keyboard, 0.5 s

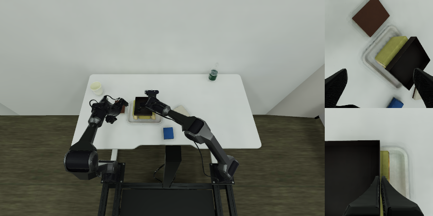R -59 937 557, -5 88 47, 100 6 0, 3. L -238 861 471, 16 89 43, 63 -43 65, 99. Camera 1033, 1 87 50, 100 -1 0

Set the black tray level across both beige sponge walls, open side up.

R> r1 x1
